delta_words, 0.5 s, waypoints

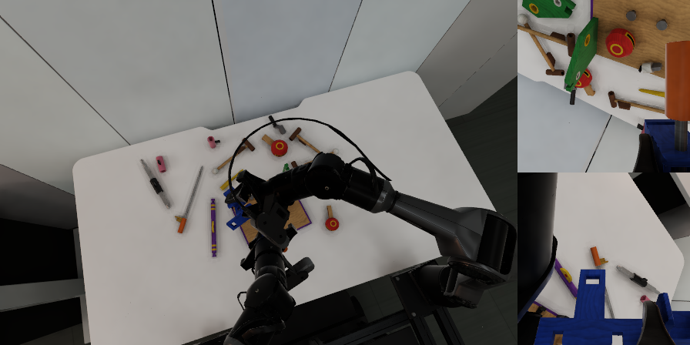R -40 581 114, -75 65 -9, -62 -65 44, 46. L 23 686 70, 0 82 57, -76 37 -53, 25. Camera 916, 0 95 31, 100 0 0

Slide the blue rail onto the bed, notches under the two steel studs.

R right 40 away 40 tipnear 11 cw 12 tipright 4 close 1 L down 1 tipaway 0 close 25
